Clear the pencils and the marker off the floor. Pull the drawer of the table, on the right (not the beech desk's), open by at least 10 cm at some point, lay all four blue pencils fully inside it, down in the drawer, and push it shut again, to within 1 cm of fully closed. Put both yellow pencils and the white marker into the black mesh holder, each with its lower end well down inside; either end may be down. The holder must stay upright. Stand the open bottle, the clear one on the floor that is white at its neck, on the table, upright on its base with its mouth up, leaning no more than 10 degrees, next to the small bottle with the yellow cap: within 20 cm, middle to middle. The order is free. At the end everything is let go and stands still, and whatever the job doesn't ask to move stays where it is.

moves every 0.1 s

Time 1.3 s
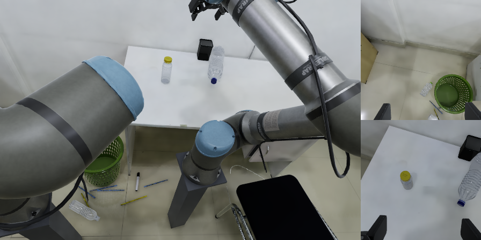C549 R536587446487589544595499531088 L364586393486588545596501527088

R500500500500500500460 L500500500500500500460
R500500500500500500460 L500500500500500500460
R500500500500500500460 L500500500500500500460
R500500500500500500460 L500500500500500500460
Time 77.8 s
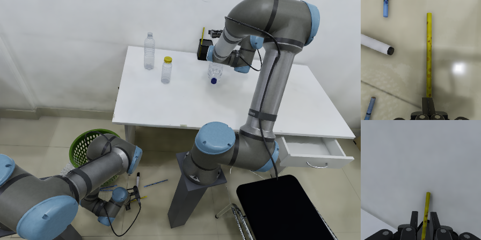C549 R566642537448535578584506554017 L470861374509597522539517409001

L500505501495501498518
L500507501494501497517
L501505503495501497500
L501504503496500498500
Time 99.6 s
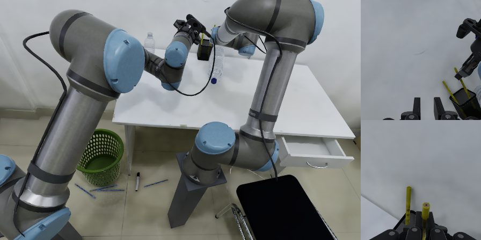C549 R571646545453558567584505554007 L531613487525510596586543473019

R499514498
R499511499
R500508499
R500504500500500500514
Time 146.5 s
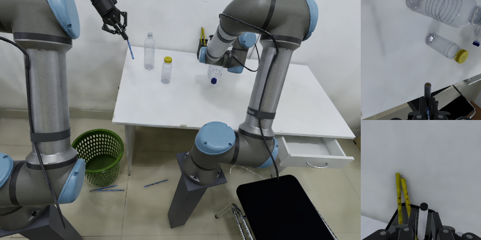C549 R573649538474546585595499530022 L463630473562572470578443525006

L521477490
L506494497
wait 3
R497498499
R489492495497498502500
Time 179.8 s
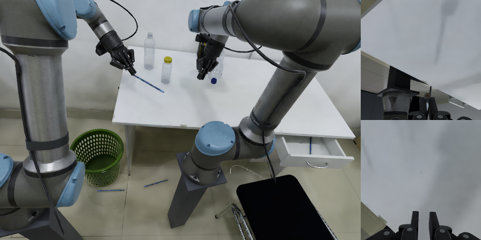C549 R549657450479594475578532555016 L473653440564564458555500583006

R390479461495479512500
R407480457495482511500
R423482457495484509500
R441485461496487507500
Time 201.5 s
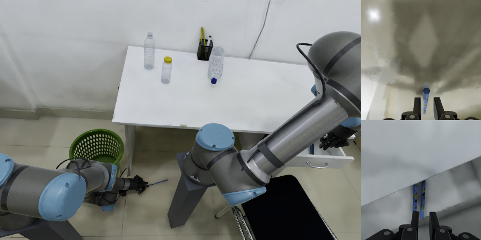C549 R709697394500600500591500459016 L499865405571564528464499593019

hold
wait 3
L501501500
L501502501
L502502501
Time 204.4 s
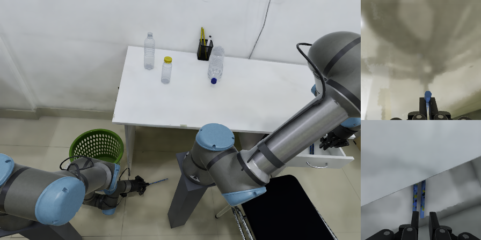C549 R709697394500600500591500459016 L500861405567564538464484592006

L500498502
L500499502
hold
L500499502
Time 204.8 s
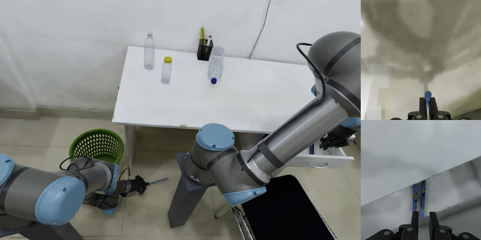C549 R709697394500600500591500459016 L500861405567563538464483592006

hold
hold
L499499496
L496495483500502499495
L492488468500504499495
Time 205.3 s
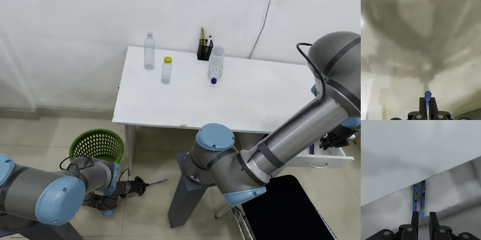C549 R709697394500600500591500459016 L499860401568563537465483592007

L490481457501506498495
L490475455501505499495
L492474460501505498495
L495479473500503499495
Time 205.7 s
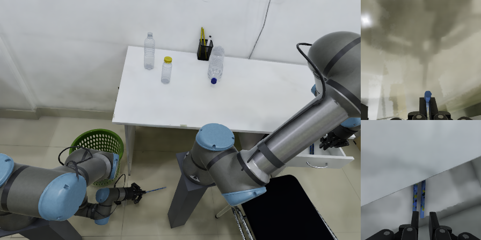C549 R709697394500600500591500459016 L495853387571562533471483594007

L498490488
L500497498
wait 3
L499501500498499500495
L494504498492497500494
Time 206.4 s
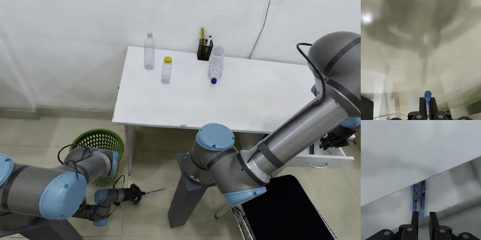C549 R709697394500600500591500459016 L495850384572562532471485595007

L488507495482494500494
L481507491473491500494
L478504484465488500495
L476498474460486500494
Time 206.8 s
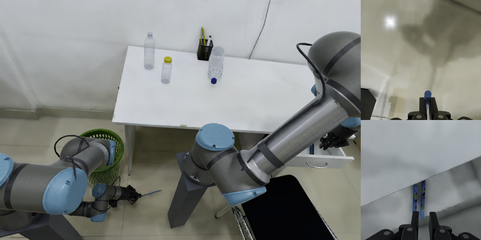C549 R709697394500600500591500459016 L488852379569571516460518590007

L477489464456484500494
L478477456454483499494
L482465450453483498494
L487453447454483497494
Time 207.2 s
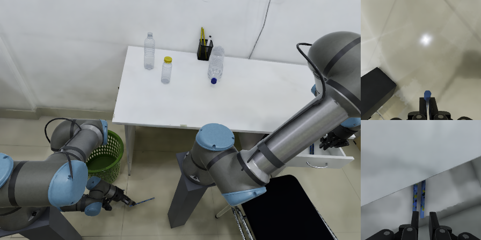C549 R709697394500600500591500459016 L481844363569572488445562556007

L493445447456484496494
L497441451461486496495
L500444459467489496494
L501453469475492497494
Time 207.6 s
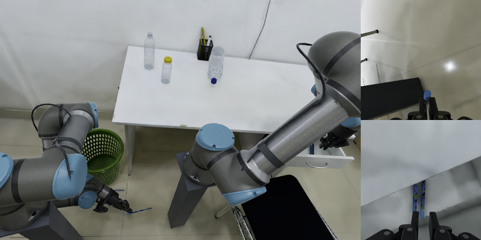C549 R709697394500600500591500459016 L479825347575559470442580515007

L501469482484495498494
L501486492493497499494
L500497498
hold
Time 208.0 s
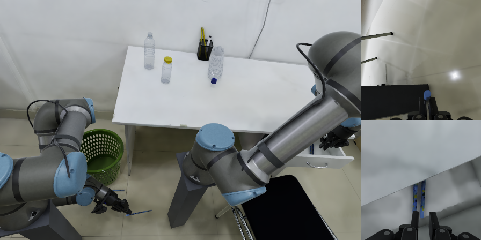C549 R709697394500600500591500459016 L479818343577554466443582501007

hold
hold
hold
hold
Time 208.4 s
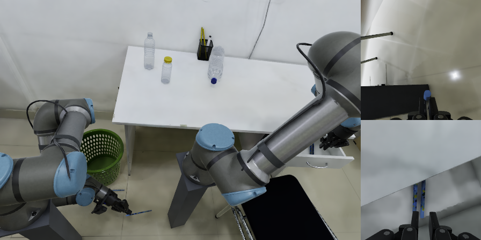C549 R709697394500600500591500459016 L479818343577554466443582501007

hold
L500498502
L498494509501501500494
L495488519501502499495
L491482530502503499494
L488474538501503498494
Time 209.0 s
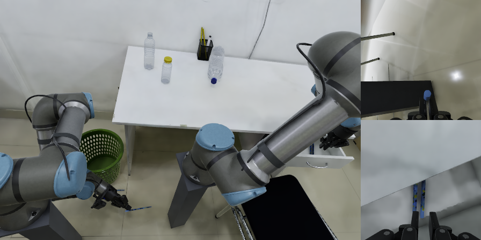C549 R709697394500600500591500459016 L478813349577553465444583503007

L486466545502503498494
L483457549502504497494
L482449551503504496495
L480440552502505495494
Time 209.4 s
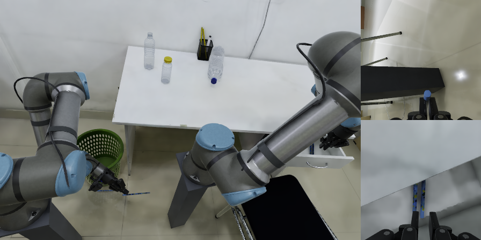C549 R709697394500600500591500459016 L472797366578550462448585507007

L480432551503505495494
L479423548503505495495
L480416543503505494494
L480410537503505494494
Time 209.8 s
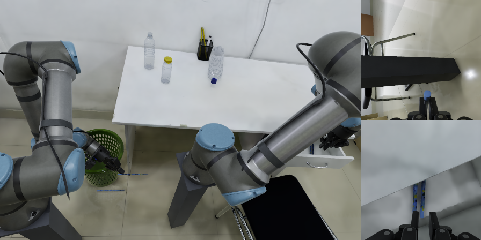C549 R709697394500600500591500459016 L465769382579546458455588512007

L482405530504505494495
L484401521504505493495
L487400513504505493495
L489401505503505493495
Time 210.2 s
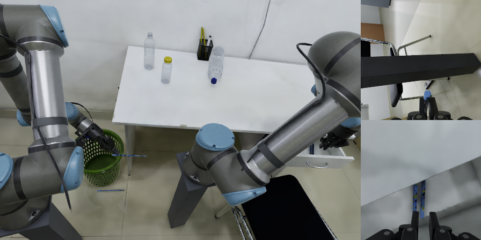C549 R709697394500600500591500459016 L460734389580540455464591519007

L491403497504504493495
L494406491504504493495
L496411485504503493494
L499418482503503493495
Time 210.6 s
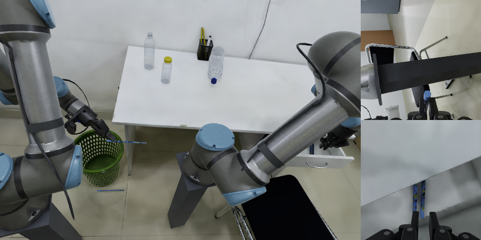C549 R709697394500600500591500459016 L458704386581536453472593523007

L500426479503503493495
L503434477503503494495
L503443477503502495495
L504453479502502496495
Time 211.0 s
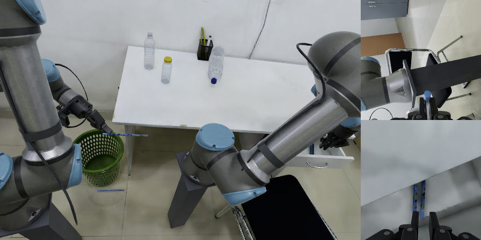C549 R709697394500600500591500459016 L458677377582530451482594527007

L503463483502501497494
L503473486501501497494
L502484491
L501493496
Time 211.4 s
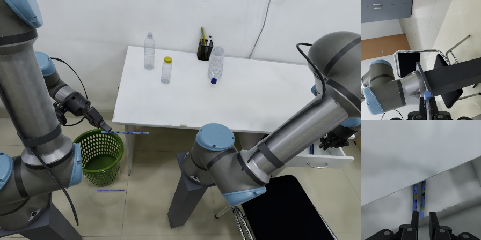C549 R709697394500600500591500459016 L459668372582528450485595528007

hold
hold
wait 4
L501502510503501501494
L507506537510501504494
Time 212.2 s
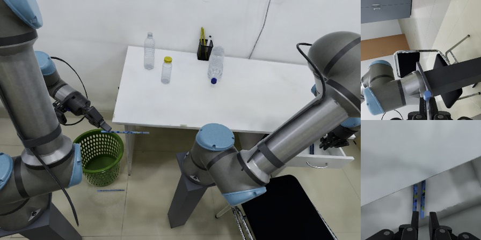C549 R709697394500600500591500459016 L460668374582530451484594531007

L518509575519502506494
L537503606527502506494
L559490620532504503494
L580472618533505499494
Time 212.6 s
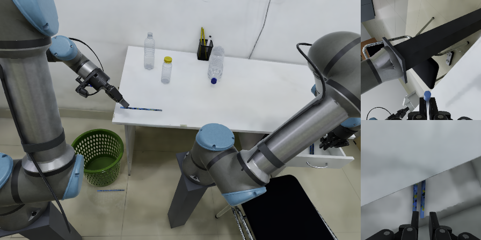C549 R709697394500600500591500459016 L475667411578549462481577561007

L591460601531506495494
L586457574525505492494
L561468542516504493494
L529484518507502497494
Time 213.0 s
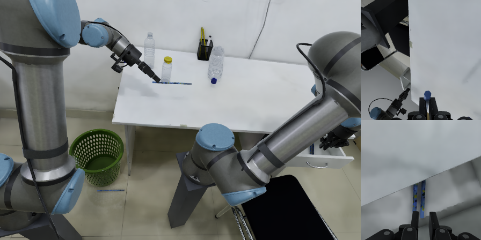C549 R709697394500600500591500459016 L502654435580553472491558581007

L507496505
L501501501
hold
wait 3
R500489505499498499500
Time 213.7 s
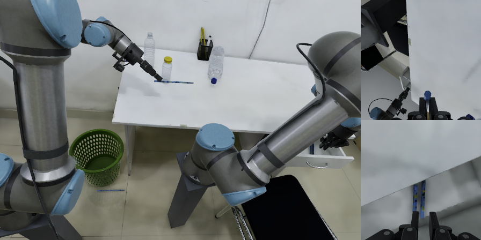C549 R709697394500600500591500459016 L503654436580553472491557581007

R498458516495491496500
R493413531491483491500
R484371542486475487500
R472345543484471484500
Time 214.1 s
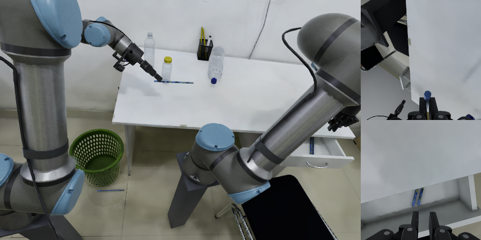C549 R705664404512599488597486481016 L503654436580553472491557581007

R478394527489480489500
R470391519489480488500
R461384512488478487500
R465396511490480489500
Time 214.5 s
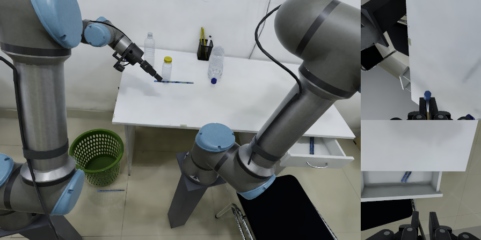C549 R693621412533592480594469512016 L503654436580553472491557581007

R467412502492484490500
R470426496493487491500
R468424496493486490500
R486466497497494496500
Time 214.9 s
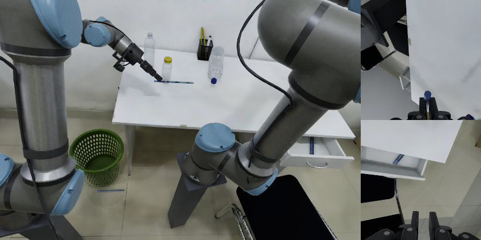C549 R683595411545586478587462530016 L503654436580553472491557581007

R496492500
hold
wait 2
R496503506499498501500
R484511521499494504500
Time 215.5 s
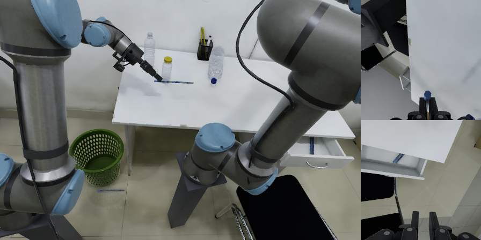C549 R681594412545587479587462531016 L503654436580553472491557581007

R465523543497487508500
R443536562496481512500
R421545575494476516500
R400551579493473519500
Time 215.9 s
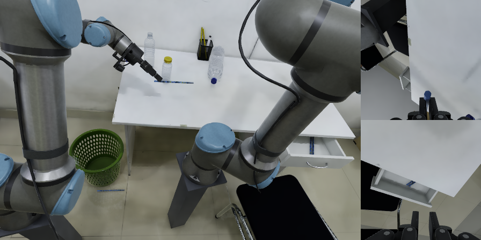C549 R660607434536592484582478553016 L503654436580553472491557581007

R381554576490469521500
R365555566488467522500
R409536538492478514500
R403534527491478514500
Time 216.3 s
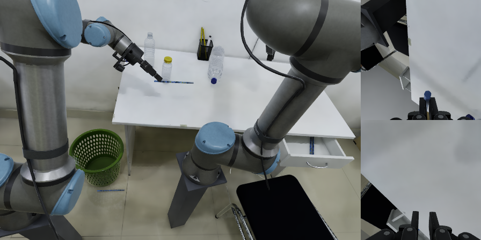C549 R620624455519597482561502579016 L503654436580553472491557581007

R388536517488476515500
R400530515489478513500
R404528502489480512500
R398528491488478512500
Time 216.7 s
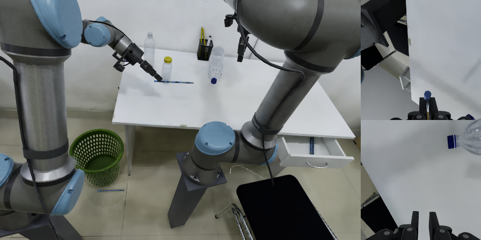C549 R591633459511596475541519589016 L503654436580553472491557581007

R365535480483471516500
R383528469483474513500
R402522465484478511500
R422516465487482508500
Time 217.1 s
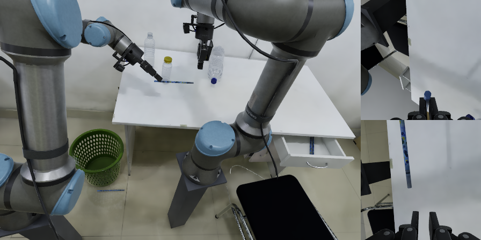C549 R546643451505591458504542591016 L503654436580553472491557581007

R444512470490487506500
R467507480494492503500
R486504491497496501500
R496501498
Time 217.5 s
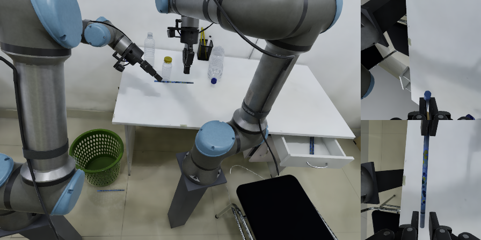C549 R531646443506587451491550586016 L503654436580553472491557581007

hold
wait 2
R501505497500500500506
R502509495500500500506
R502513493500500501506
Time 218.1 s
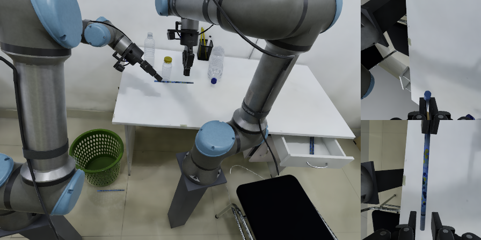C549 R531649442506587450490550586022 L503654436580553472491557581007

R502512493
R501513493
R502512493
R501513493
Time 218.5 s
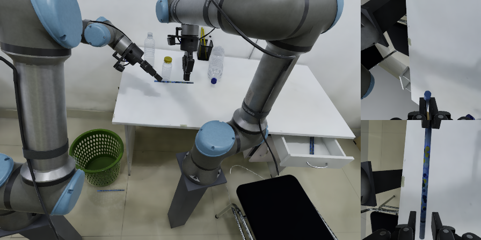C549 R532653439505587450490550586022 L503654436580553472491557581007

R501512493
R500511494
R500508495
R500504497500501500478
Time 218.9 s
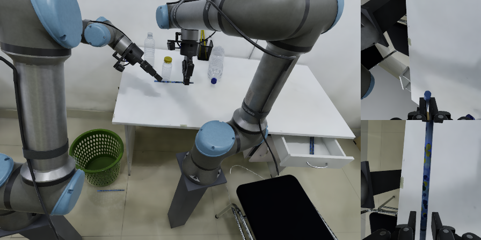C549 R532657437505587450490550586022 L503654436580553472491557581007

R499501499500501500478
R499500500500500500479
R500500500500500500493
R500500500500500500493 L500500500500500500514
